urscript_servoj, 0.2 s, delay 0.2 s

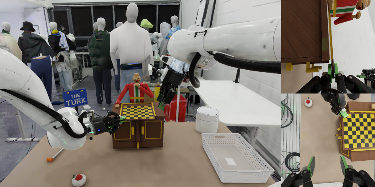R joints 10 -22 16 -123 28 115 -75, 418 -104 322, 9 41 -91, 99 2 10, 66. L joints -59 -5 38 -146 -137 121 70, 510 69 203, 54 -84 0, -1 0 100, 6. Camera -309 -22 623, 94 0 -33, 0 -100 -1
servoj([0.1708, -0.3871, 0.2727, -2.1431, 0.4898, 2.0024, -1.3043]) # right
rq_move(53) # right
servoj([-1.0344, -0.0799, 0.6605, -2.5487, -2.3985, 2.1113, 1.2186]) # left
rq_move(237) # left

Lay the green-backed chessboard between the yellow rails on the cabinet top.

servoj([-1.0333, -0.0813, 0.6615, -2.5500, -2.3959, 2.1103, 1.2184]) # left
rq_move(202) # left
